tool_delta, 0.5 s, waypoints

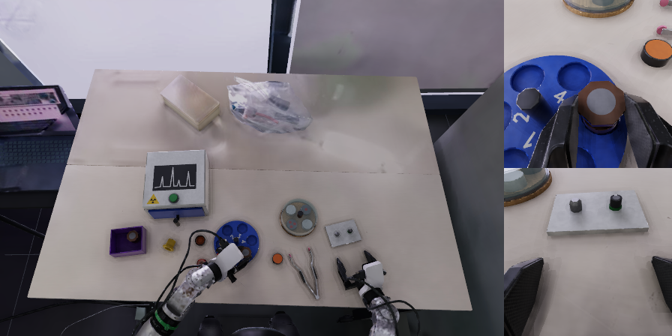R 293 974 186, -25 37 90, 97 5 25, 81. L -15 953 193, 69 51 52, 60 0 -80, 30. Camera 985, 0 90 43, 100 0 0

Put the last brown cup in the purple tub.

R523480496512495491499 L514499494500500500470
